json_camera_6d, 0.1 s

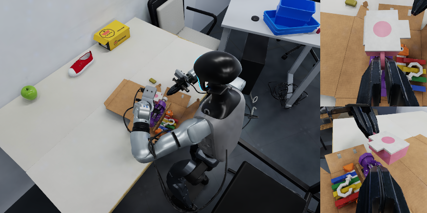R 41 -62 1046, -80 59 -11, -56 -66 50, 0. L -33 -12 1018, 26 -14 96, 94 27 -21, 5. Camera 958, 0 -59 -81
{"right": {"position": [0.041, -0.062, 1.046], "rotation": [-0.220, -0.459, -0.861, -0.565, -0.660, 0.496], "gripper": 0.000}, "left": {"position": [-0.033, -0.012, 1.018], "rotation": [0.226, -0.953, -0.202, 0.940, 0.268, -0.211], "gripper": 0.005}}

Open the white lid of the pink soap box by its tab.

{"right": {"position": [0.041, -0.061, 1.046], "rotation": [-0.220, -0.459, -0.861, -0.565, -0.660, 0.496], "gripper": 0.000}, "left": {"position": [-0.033, -0.015, 1.017], "rotation": [0.227, -0.952, -0.207, 0.940, 0.270, -0.209], "gripper": 0.000}}
